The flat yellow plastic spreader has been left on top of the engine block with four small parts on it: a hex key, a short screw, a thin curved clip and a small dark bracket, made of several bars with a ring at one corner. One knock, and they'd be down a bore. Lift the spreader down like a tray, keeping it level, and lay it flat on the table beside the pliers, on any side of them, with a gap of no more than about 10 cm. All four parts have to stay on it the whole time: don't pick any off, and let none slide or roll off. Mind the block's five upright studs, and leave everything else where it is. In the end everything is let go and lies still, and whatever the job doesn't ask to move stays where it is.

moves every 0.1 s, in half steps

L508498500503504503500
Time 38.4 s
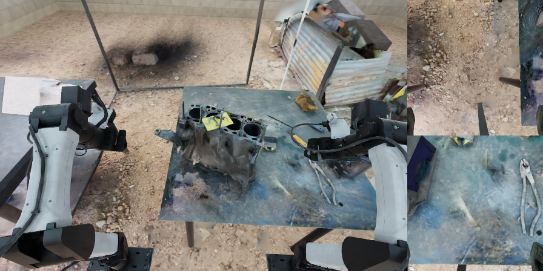C546 R598624348501588548600500498098 L422624353501589546600500498098

L517496501507506508500
L538492501518516517494
L554480498530522528494
L571474493539530538491
L578472495545532545494
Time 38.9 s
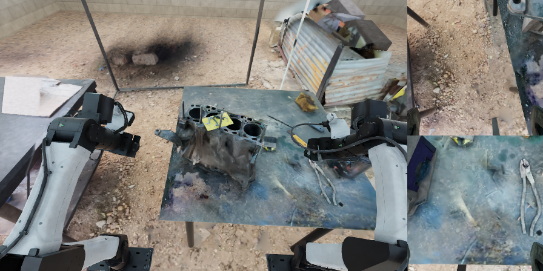C546 R598624348501588548600500498098 L437623354501580560596515478088

L578476501547532550491
L573480505548530552494
L566482511549528556491
L565484515551528557494
L565486520552528559491
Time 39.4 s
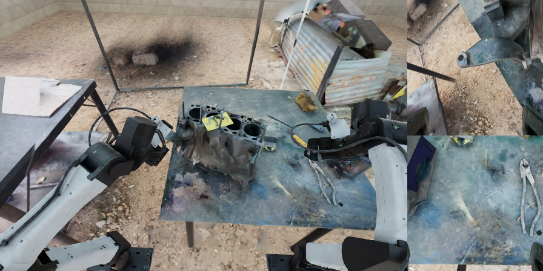C546 R598624348501588548600500498098 L460621357504555584578550463073

L567488521550530562494
L569494527551532564491
L572500530550534566493
L577514533547536571491
L587524538544538576494
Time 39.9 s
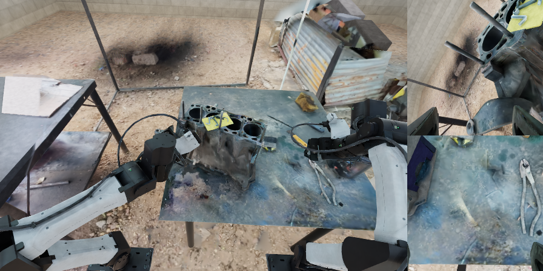C546 R598624348501588548600500498098 L479618364515520597552582475058

L597534541543540579491
L605538543543544577494
L602538538539544572493
L596536533535542567495
L570524524528532550500
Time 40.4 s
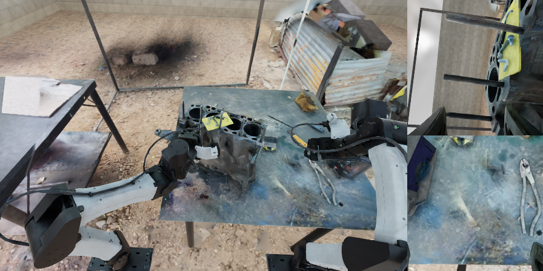C546 R598624348501588548600500498098 L498624373534502594513599493047

L551516516520524538500
L528502508513516523500
L514494504510510512500
L508488504508506504500
L505490503504504501500
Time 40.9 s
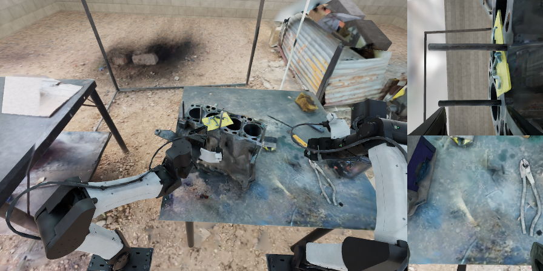C546 R598624348501588548600500498098 L503626374541502591500600498047

L503492503
L501490504
L501490504
L501492504
L503492501
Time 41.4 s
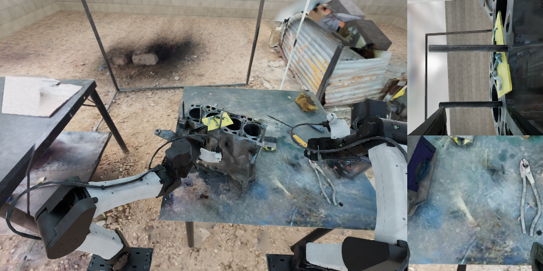C546 R598624348501588548600500498098 L503626375542501591499600499047

L501492502
L501492502
L501492502
L501492502
L501492502
L500492500
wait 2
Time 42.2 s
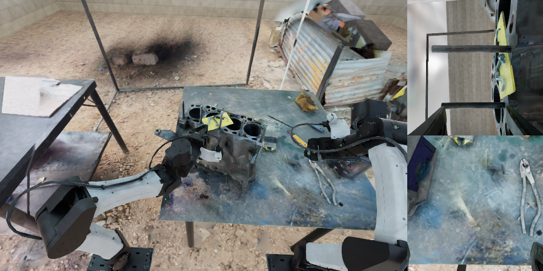C546 R598624348501588548600500498098 L503625375542501591500600499047

hold
L499510509
L500522519
L500542534
L504554539
L505556536
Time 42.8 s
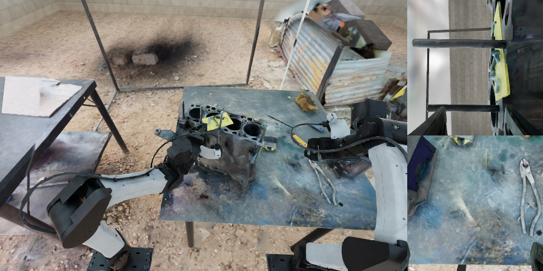C546 R598624348501588548600500498098 L503630381541499591501600501047

L506540521497504503500
L508528519
L510518518
L511518522
L510514518
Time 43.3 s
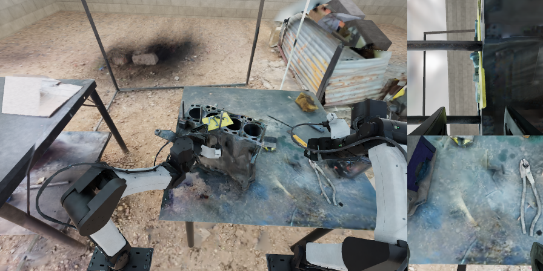C546 R598624348501588548600500498098 L504635386542500591500600500047

L507508510
L507506510
L508506512
L509508514
L509510514
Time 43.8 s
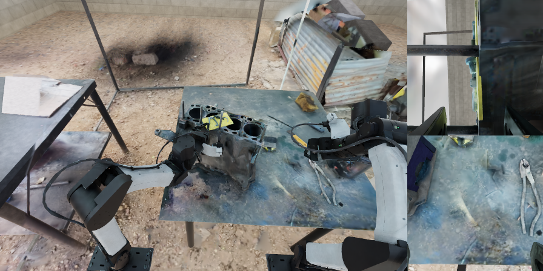C546 R598624348501588548600500498098 L505636388542500591500600500047

L505506511
L504506505
L503504501
L502506499
L502506499
L502506499
L502506499
L500504500
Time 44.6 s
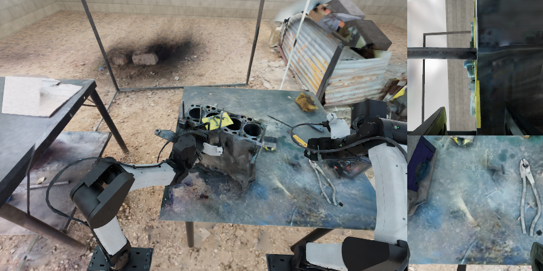C546 R598624348501588548600500498098 L506636389542500591500600500047

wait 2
L500502500500500500493
L500502500500500500493
L500504500500500500486
L500502500498500501486
L500502500498500501486
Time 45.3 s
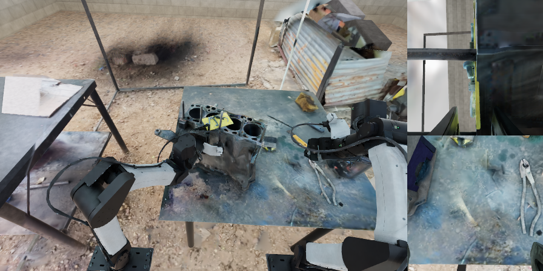C546 R598624348501588548600500498098 L506636389542500591500600500028

L500502500500500500486
L500502500500500500486
L500502500498500501489
L500502500498500501492
L500502500500500500495
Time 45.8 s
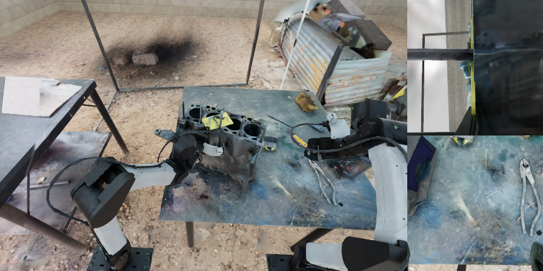C546 R598624348501588548600500498098 L506637389542501591500600499002

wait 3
L500488500
L500478500
L502448506
L503418510
L503418510
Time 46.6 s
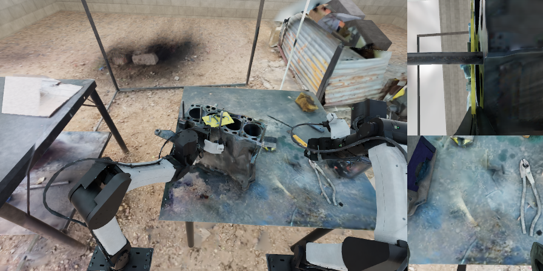C546 R598624348501588548600500498098 L507634391542505591497600496002

L499400503509500495498
L496390495509500495498
L493366492512500492498
R497502499499504503500 L490348482515500489498
R497506499499508503500 L490350474514502491498
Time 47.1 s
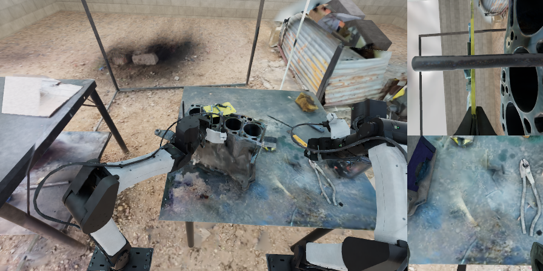C546 R598624348501588548600500498098 L508622392542506590497600495002

R494512495495518506500 L491376450512504492498
R489520493493526511500 L493396431512506492498
R489520493493532513500 L496424411511506495498
R489520493493536513500 L498446400509508495498
R489516493495534510500 L495474401504506499498
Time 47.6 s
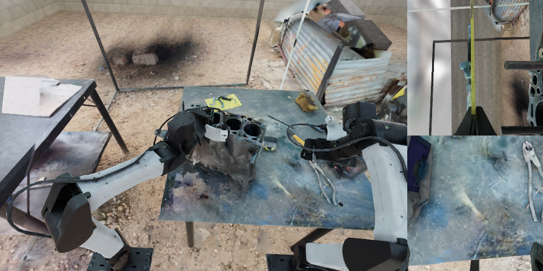C546 R596628347502590543599505485098 L508606381547499588501600500002

R491516490497534509500 L489494405501504502498
R493516490497534509500 L490500407501502502498
R493514490497534509500 L487496404503502501498
R494504494500526506500 L484494434
R494504494500526508500 L484498436503498501498
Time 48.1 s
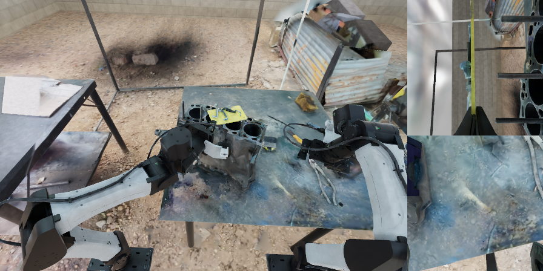C546 R595632346504592538594510466098 L509604363553499585501600501002

R491508492499528509500 L490508426501500502498
R491512490497530509500 L495514409
R488514489497534509500 L499520415501502502498
R490518488495536510500 L504532424503500501498
R490516488497534509500 L504538438501500502498
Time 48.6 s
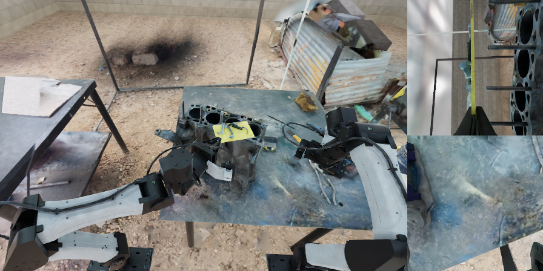C546 R593635345504594534586514450098 L513609346559500581501600500002

R493514490497534509500 L512546450
R490514488497534509500 L517550459502498499498
R491514490495534510500 L524558463503500501498
R490516488495534510500 L535582472500500508498
R490518488494534508500 L539590477499500509498
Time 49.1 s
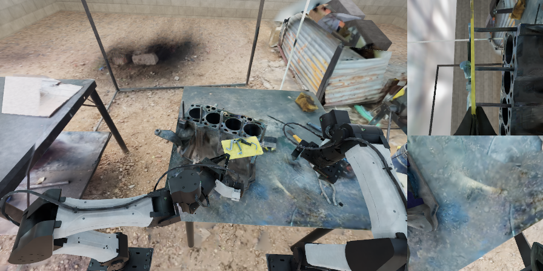C546 R591638344504595530573517434098 L521618339562497579503600501002

R490520488492532509500 L540588479500500508498
R493512492495524506500 L522562485500500508498
R495514491494526506500 L522562485500500508498
R493520490492526507500 L528560481501500504498
R491524490490530507500 L539580477500502506498
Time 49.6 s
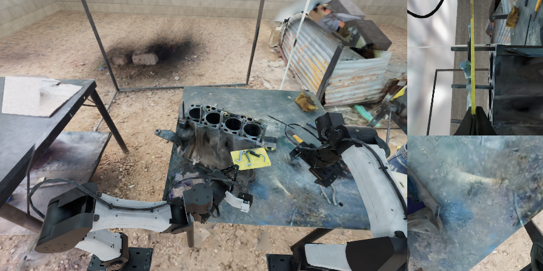C546 R590641343504596527562519424098 L528628336563496577504600502002

R493518492491522505500 L524568482499502509498
R493518492491524505500 L522564483499500509498
R493520492491526505500 L527558479501502502498
R493526490490530507500 L539574476
R495520491491522505500 L526560482500502506498
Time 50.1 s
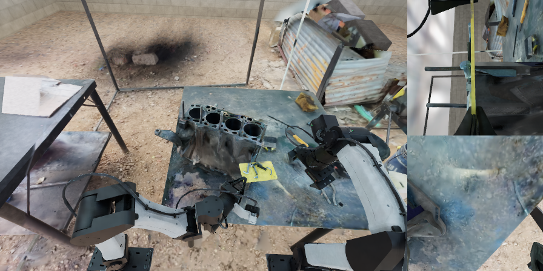C546 R589645342503598521548517414098 L538644333566498575501600501002

R494520494491524505500 L526556482500502506498
R492522494491526505500 L532548482
R491528492489528505500 L543564476501504502498
R494520494491522505500 L532542482
R494518495491524505500 L538528486502502499498
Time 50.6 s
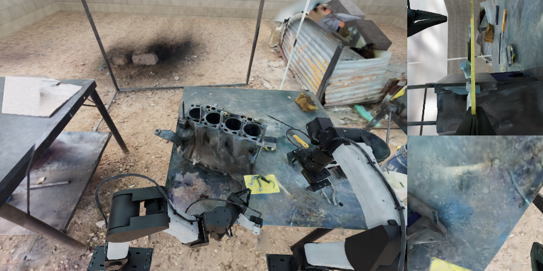C546 R588648341503599517536514408098 L543657331568502573497600500002

R492522496491526505500 L553520488503504495498
R492528494487528506500 L567536486501506496498
R492530494487530506500 L572542490502508499498
R492528496487530506500 L576532495501510497498
R492526496487530506500 L577516497501510496498
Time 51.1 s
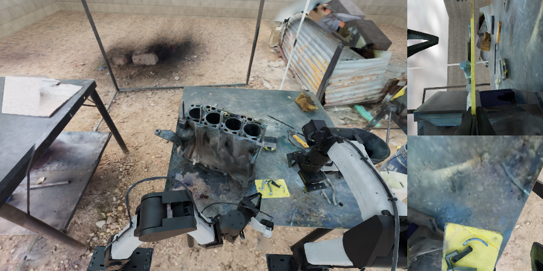C546 R588653341502600509519508402098 L557667331570501571499600500002

R491520497491522505500 L557504495501510496498
R492520496491520505500 L549500497501508497498
R492518496491518505500 L546502498502508499498
R493518498490518503500 L543504503500506500498
R493516498492516502500 L535504506
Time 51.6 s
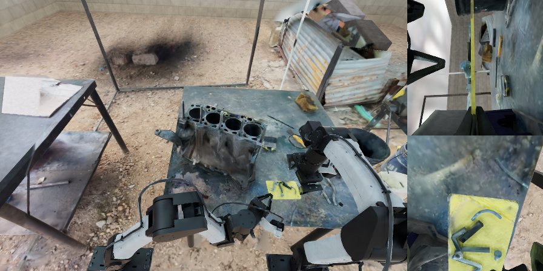C546 R588656341502600504507504400098 L567668331574499568500600501002

R492514496493514504500 L529500506501504502498
R492512496495512504500 L525498505
R492510496495508504500 L518498503
R495510497494508502500 L516498504
R495512497494508502500 L518500505
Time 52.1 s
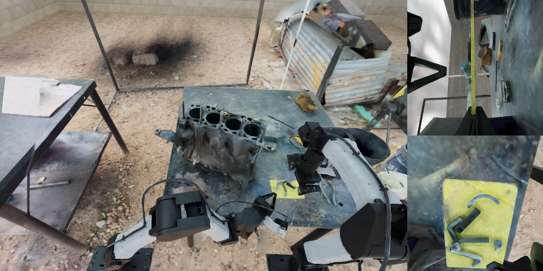C546 R588657340502600502502502400098 L571668332574499567500600501002

R495512497494508502500 L521500506500502500498
R494510495495508504500 L518500505
R495508497497506503500 L511500503
R495508497497504503500 L507498502
R495506497 L506498500
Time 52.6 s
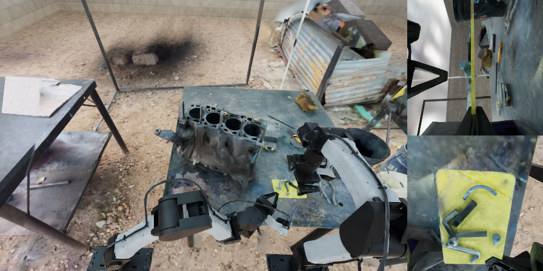C546 R588658340501600500500501400098 L573668333575499566500600501002

R495506497 L504498501
R496506499 L504498501
R497504499
hold
hold
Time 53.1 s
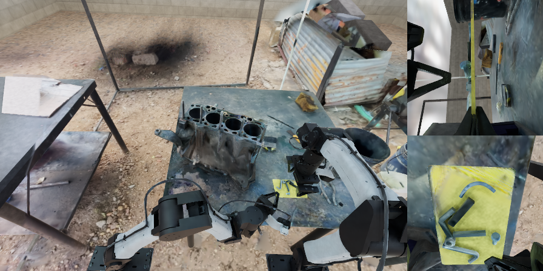C546 R587658340500600499498499400098 L573668333575499566500600501002

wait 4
R498510501
R496520499500502500500
R495530497
R494530495
R494524495
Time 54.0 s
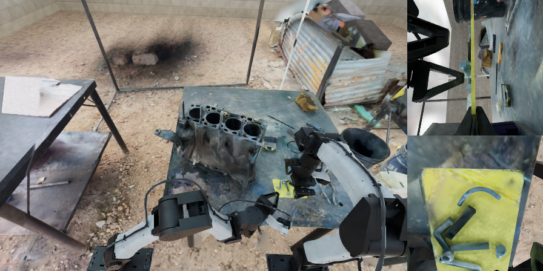C546 R587664340500600499497499400098 L573668333575500566500600501002

R494518495
R495512497
R497510497
R497510499
R497510499
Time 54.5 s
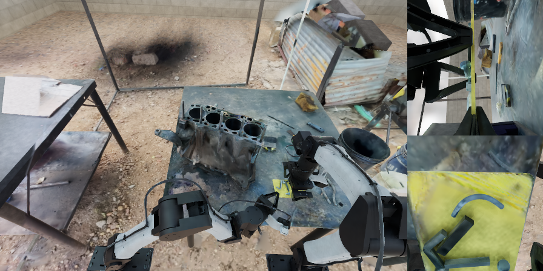C546 R587668340500600498497498400098 L573668333575500566500600501002

R497508499
hold
R497498499
R498494501
R496494501
R496494501
R498494501
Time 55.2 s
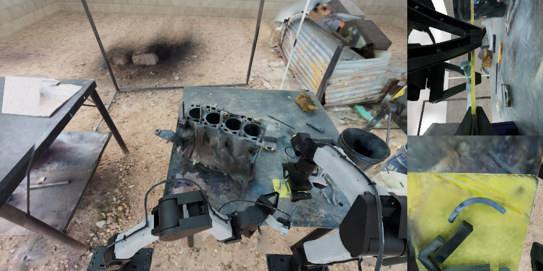C546 R586670339500600498497498400098 L573668333575500566500600501002

R498494501
R498494501
R498494501
R500494500
R500496500
hold
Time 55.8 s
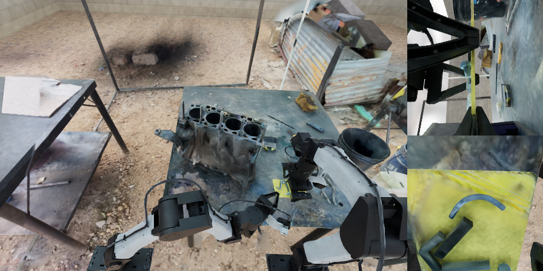C546 R586669339500600499497499400098 L573668333575500566500600501002

hold
hold
R500500500500502500495
R500500500500502500495
R500500500500500500490
R500500500500500500490
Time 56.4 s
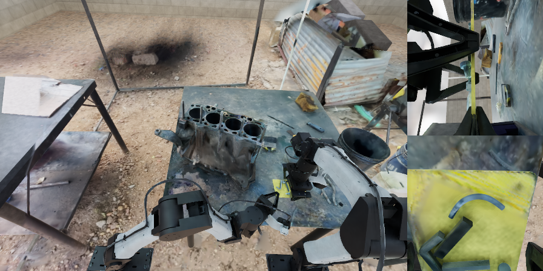C546 R586669339500600499497499400088 L573668333575500566500600501002

R500500500500500500490
R500500500500500500490
R500500500500500500490
R500500500500500500490
R500500500500500500490
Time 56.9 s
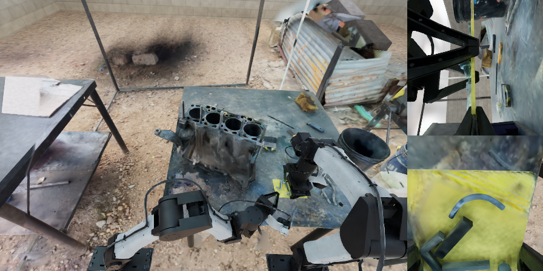C546 R586669339500600499497499400076 L573668333575500566500600501002

R500500500500500500495
R500500500500500500495
R500500500500500500495
R500500500500500500505
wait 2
L500500500500500500538
L500500500500500500538
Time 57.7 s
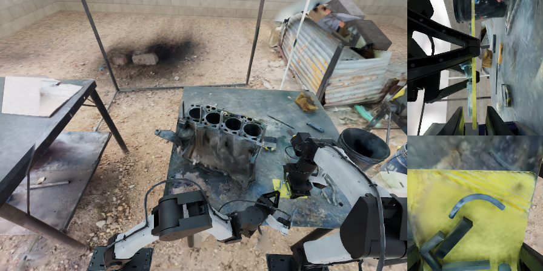C546 R586669339500600499497499400076 L573668333575499566500600501029

L500500500500500500520
hold
hold
hold
R511500507 L494502494500500500530
R523500512 L486502488500500500530
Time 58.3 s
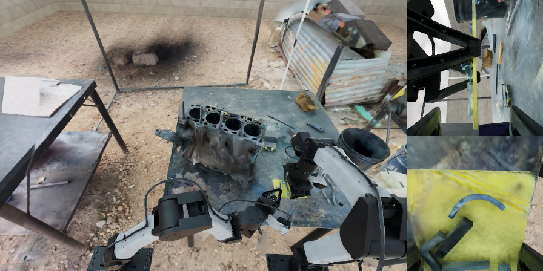C546 R586669339500600499497499400076 L573668333575499566500600501062

R546508526 L471504475500500500514
R567514540 L458506465
R563516541 L458500467
R561524542499492498500 L469480468
R562532544502490499500 L475462474502500493500
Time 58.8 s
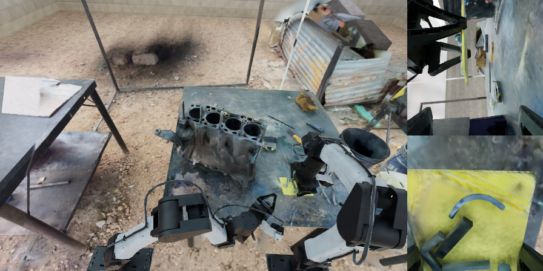C546 R597673345500600499495499400076 L569673330576502565497600500069

R568542544500490500500 L475460479502498493500
R562554539497490499500 L480466483503498495500
R555562535499490498500 L485470484
R549564529499490498500 L486470488
R535550510496492499500 L486470488
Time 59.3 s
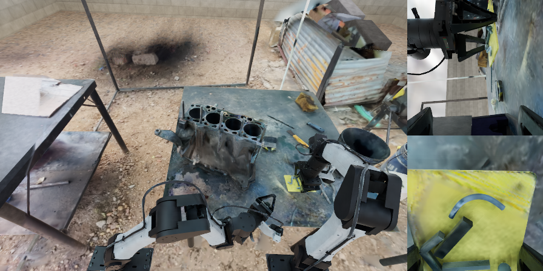C546 R607683353501600503498503400076 L567672329576502565498600500069

R524554495490494501500 L486470488
R517554493492496500500 L486470490
R517556493492496500500 L491474490
R513552488490498501500 L494486495
R511542488490498501500 L496498499
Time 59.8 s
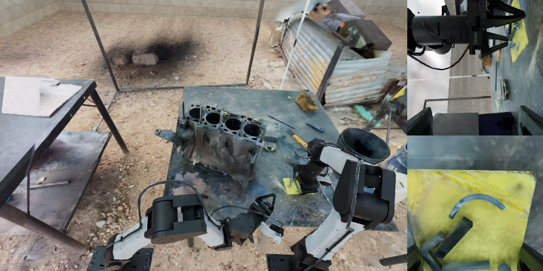C546 R608691354501600502500502400076 L566668327575499566500600501069

R511538488492498500500
R512536490492500502500
R511536488492500500500
R509532487492500500500
R509532487492498502500
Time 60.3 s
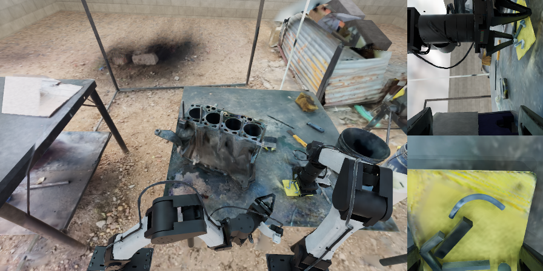C546 R609694354501600502500502400076 L566669327575499566500600502069

R509532489492498500500
R509532489492500500500
R507528487492500500500
R507524487492500502500
R507520489492500502500
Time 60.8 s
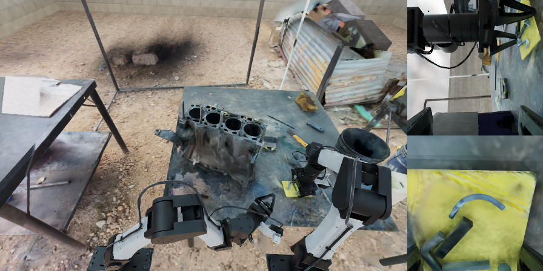C546 R609696354500600502500502400076 L566669327575499566500600502069

R507520489494500500500
R507520489494500500500
R507518489494500502500
R508514491494500502500
R506510494
R506510494
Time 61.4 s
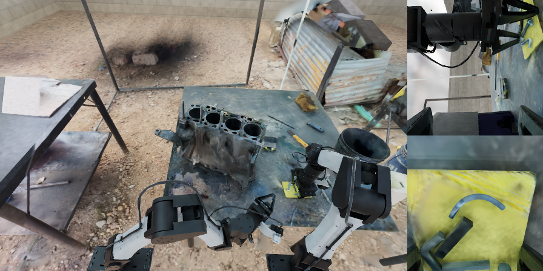C546 R609697353500600501500501400076 L566669327575499566500600502069

R506510494
R506510494
R506510494
R506510494
R506510494
R506510494
R506510494
R506510494
R505504496496498499524
R503500497496498499523
R503490497496500499513
R504480499
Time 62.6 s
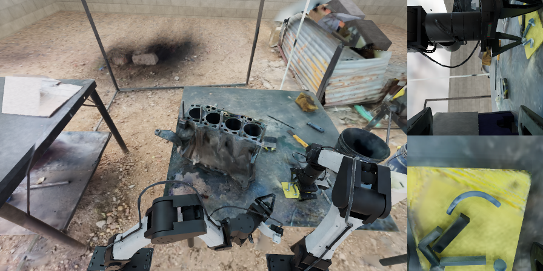C546 R608697352499600499500499400098 L566669327575499566500600502069

R506450505
R509422514
R511400524509500495500
R513388527515500493500
R512400526517500493500
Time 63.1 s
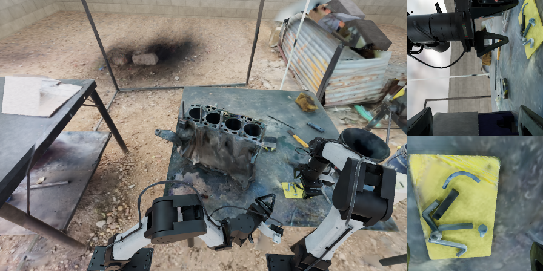C546 R608686351497600494500494400098 L566669327575499566500600502069

R511420524515500493500
R509448516511500495500
R509462514511500495500
R508468512511500495500
R508468512509500495500
R508468512509500495500
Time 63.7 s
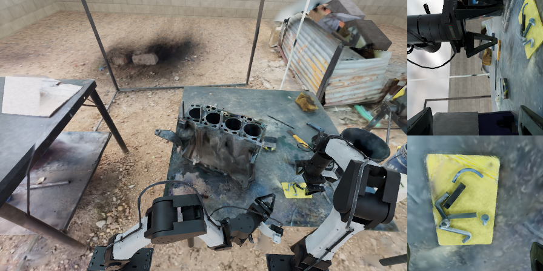C546 R608681352498600495500495400098 L566669327575499566500600502069

R508468512511500495500
R508474512509500495500
R506482506505500496500
R505494503
hold
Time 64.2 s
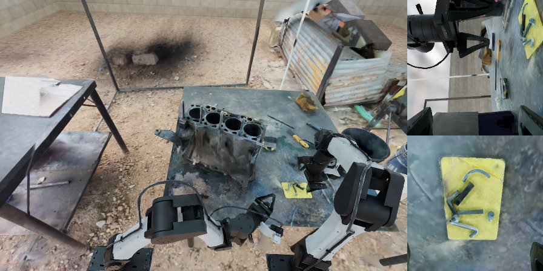C546 R609677353499600500500500400098 L566669327575499566500600502069

hold
hold
hold
hold
hold
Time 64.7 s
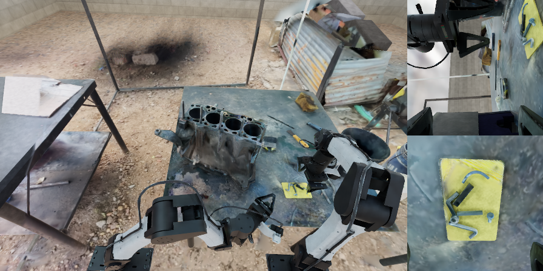C546 R609677353500600499500499400098 L566669327575499566500600502069

hold
hold
hold
hold
hold
